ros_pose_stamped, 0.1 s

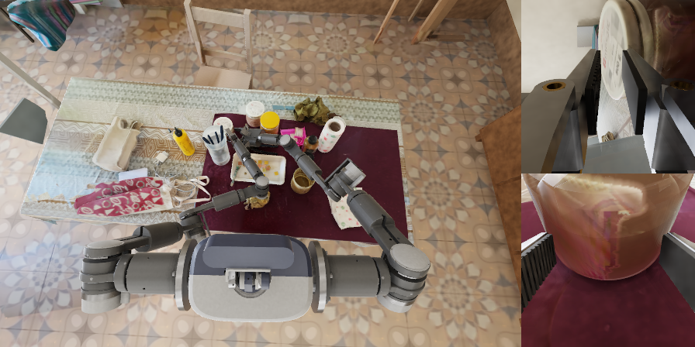R 658 133 37, 34 77 -53, 91 -41 0, 69. L 626 139 125, 83 49 -27, -24 -14 -96, 15. Camera 21 -14 1271, 33 0 -94, 1 -100 1
right_pose: {position: {x: 0.6584, y: 0.1325, z: 0.0366}, orientation: {x: -0.735, y: -0.476, z: -0.404, w: 0.265}}
right_gripper: {position: 0.0694}
left_pose: {position: {x: 0.6263, y: 0.1393, z: 0.1247}, orientation: {x: -0.693, y: 0.395, z: -0.299, w: 0.523}}
left_gripper: {position: 0.0150}

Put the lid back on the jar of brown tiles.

right_pose: {position: {x: 0.6587, y: 0.1326, z: 0.0367}, orientation: {x: -0.735, y: -0.476, z: -0.404, w: 0.265}}
right_gripper: {position: 0.0681}
left_pose: {position: {x: 0.6191, y: 0.1342, z: 0.1269}, orientation: {x: -0.693, y: 0.392, z: -0.301, w: 0.525}}
left_gripper: {position: 0.0169}
